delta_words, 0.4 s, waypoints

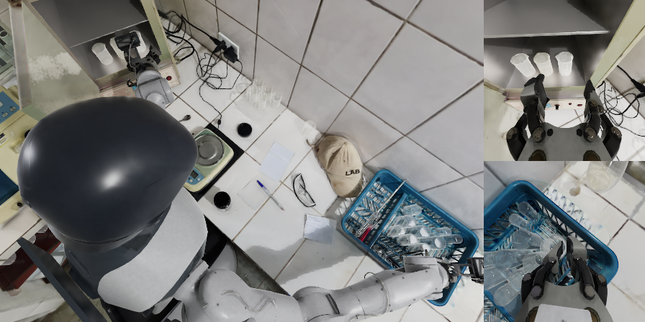R 673 920 -67, 76 65 0, 0 0 -100, 6. L -362 738 669, -40 24 89, 91 0 41, 70. Camera 1016, 0 94 33, 100 0 0

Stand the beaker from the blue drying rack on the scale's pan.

R left 47 up 152 near 10 ccw 4 tipright 4 close 6 L right 0 open 1
